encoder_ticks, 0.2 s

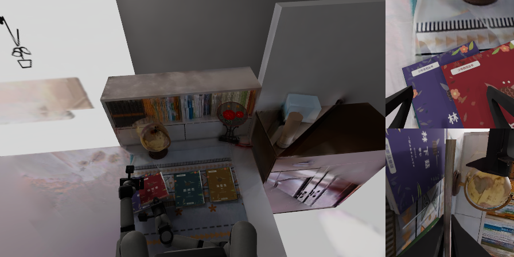R joints 1 2 -70 -91 -90 53 -16, 422 185 106, 90 30 -31, 30 9 95, 7. L joints 0 16 12 -115 -3 70 -27, 544 313 109, 66 -7 -75, -8 -100 2, 90. Camera -113 -13 1204, 70 -4 -71, -8 -100 -3
2060,2066,1250,1016,1030,2646,1861,7,2046,2226,2189,741,2010,2841,1738,90

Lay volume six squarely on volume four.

2060,2090,1255,990,1032,2651,1860,0,2046,2226,2189,741,2010,2841,1738,89
